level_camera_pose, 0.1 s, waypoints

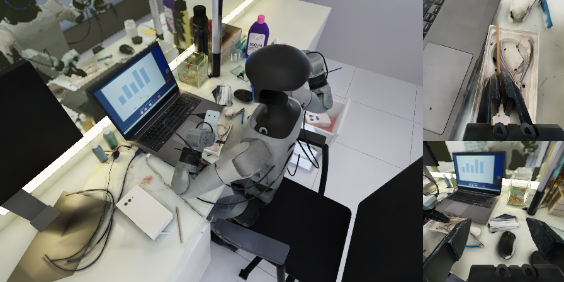R 174 535 764, -94 29 15, 17 5 98, 82. L 5 699 558, 17 73 66, 97 -1 -23, 3. Camera 724, 0 80 60, 100 0 0
R543634441406529515517505598082 L501675390517573566597499477003

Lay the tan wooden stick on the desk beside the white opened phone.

L501674390517572567597499477000
